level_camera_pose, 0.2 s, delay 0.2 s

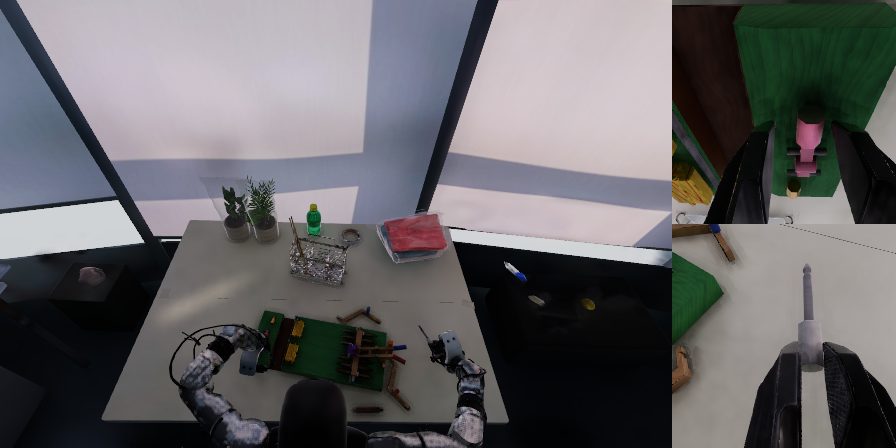R 335 988 417, -34 56 76, 92 1 40, 12. L -209 1028 419, 6 96 26, -98 1 18, 33. Camera 1073, 2 73 69, 100 -3 0
R584747354466556576592501540012 L448757355506596526402501518033

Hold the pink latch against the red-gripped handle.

R584747354466556576592501540000 L447757355505596527402500518000
